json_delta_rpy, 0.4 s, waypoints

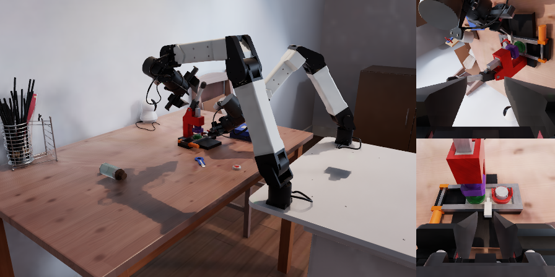R 440 -12 45, 81 -2 -59, -6 -100 -6, 24. L 419 146 226, 15 -83 -54, 33 56 -76, 44. Camera -343 1109 502, 55 -77 -33, -81 -58 1

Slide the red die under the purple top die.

{"right": {"position": {"x": 3.1, "y": -2.2, "z": -1.1}, "rotation": {"roll": -2.7, "pitch": -0.6, "yaw": -0.8}, "grip": 0.30}, "left": {"position": {"x": -0.1, "y": 0.0, "z": 0.0}, "rotation": {"roll": 0.0, "pitch": 0.1, "yaw": 0.0}, "grip": 0.51}}
